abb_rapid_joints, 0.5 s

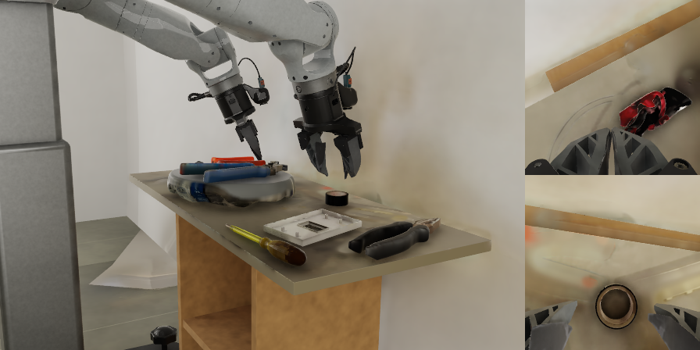R joints -72 -88 78 -57 6 52 -1, 472 -144 58, 34 5 -94, 16 -99 1, 61. L joints 71 -78 -65 -54 -1 40 -19, 474 153 43, 37 -20 -91, -46 -89 0, 0. Camera -92 -944 247, 46 87 -20, 89 -46 0
T_ROB_R: MoveAbsJ [-72.3,-88.4,78.3,-57.1,6.4,52.5,-1.3], vmax, fine, tool0;
T_ROB_R: g_MoveTo 60.7;
T_ROB_L: MoveAbsJ [71.1,-77.5,-65.2,-54.1,-1.2,40.1,-18.5], vmax, fine, tool0;
T_ROB_L: g_MoveTo 0.0;

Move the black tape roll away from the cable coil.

T_ROB_R: MoveAbsJ [-71.2,-88.7,78.1,-53.4,6.3,49.9,-1.2], vmax, fine, tool0;
T_ROB_R: g_MoveTo 59.6;
T_ROB_L: MoveAbsJ [69.7,-75.9,-62.0,-53.9,0.6,38.5,-22.1], vmax, fine, tool0;
T_ROB_L: g_MoveTo 15.0;
